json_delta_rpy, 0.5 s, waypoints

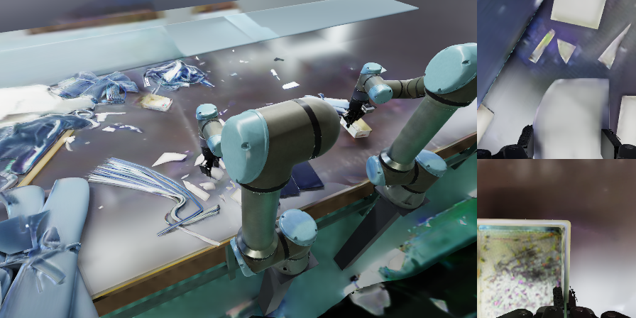R 405 -341 82, -1 0 -100, 16 99 0, 4. L 431 417 78, -1 2 -100, -60 80 2, 59. Camera -227 612 888, 61 -30 -74, -44 -90 0

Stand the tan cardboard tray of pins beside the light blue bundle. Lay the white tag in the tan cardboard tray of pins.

{"right": {"position": {"x": 125.7, "y": 131.0, "z": 0.5}, "rotation": {"roll": 0.0, "pitch": -0.1, "yaw": -0.1}, "grip": 0.00}, "left": {"position": {"x": 0.7, "y": -0.4, "z": 1.1}, "rotation": {"roll": 0.0, "pitch": -0.1, "yaw": 0.0}, "grip": 0.63}}
